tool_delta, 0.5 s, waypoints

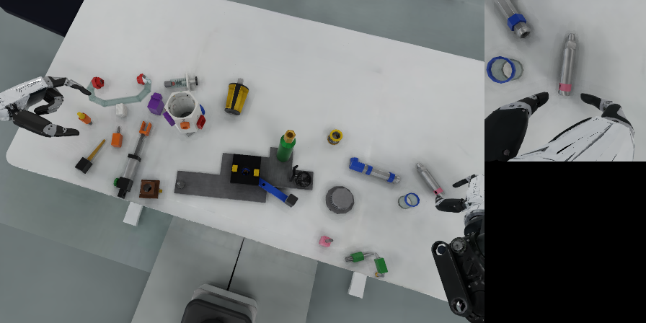R 431 718 134, -11 96 26, 80 -7 59, 39, tips 0 98 197, -1 167 206, -11 117 143, -31 122 144, -48 129 144. L -325 582 269, 93 34 -13, 12 6 99, 76, tips 25 82 197, 27 182 208, 31 119 145, 49 121 142, 66 128 140. Camera 760, -2 96 27, 100 2 0

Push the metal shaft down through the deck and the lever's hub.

R500499530500500500496t500500500i500501500 L500501500500500500498t500500500i500500500
